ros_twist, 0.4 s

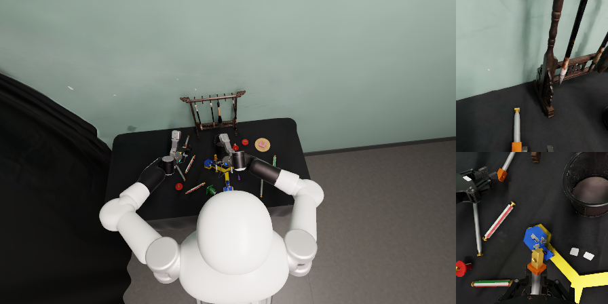R 499 64 120, 36 47 -81, 26 -88 -40, 12. L 634 246 77, 75 -24 -62, -27 -96 4, 27. Camera 0 -2 1267, 44 0 -90, -5 -100 -2

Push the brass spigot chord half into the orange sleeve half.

right_twist: {linear: {x: 0.000, y: 0.000, z: 0.000}, angular: {x: 0.00, y: 0.00, z: 0.00}}
right_gripper: {position: 0.000}
left_twist: {linear: {x: 0.051, y: 0.030, z: -0.035}, angular: {x: 0.05, y: 0.01, z: 0.06}}
left_gripper: {position: 0.028}
